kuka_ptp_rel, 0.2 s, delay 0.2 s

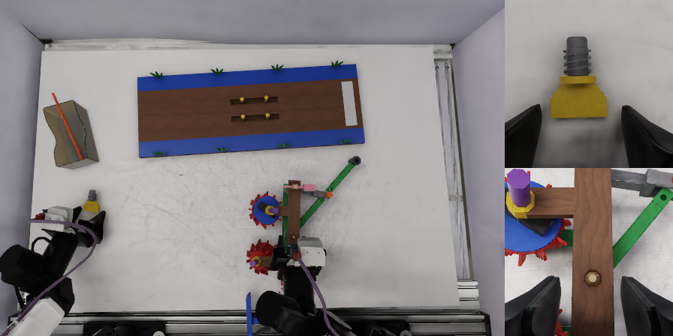R joints 61 75 43 -22 50 45, 243 -103 117, 87 -3 -50, -3 -100 1, 46. L joints 35 87 19 33 39 23, 307 403 20, 88 -16 -46, -16 -99 2, 57. Camera 310 -6 841, 13 -1 -99, 0 -100 1

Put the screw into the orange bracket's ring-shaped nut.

R: PTP_REL {A1 -0.04, A2 -0.01, A3 -0.03, A4 0.07, A5 -0.03, A6 -0.04}
R: GRIP(45.7)
L: PTP_REL {A1 0.06, A2 -0.04, A3 0.05, A4 -0.13, A5 0.04, A6 0.10}
L: GRIP(56.4)
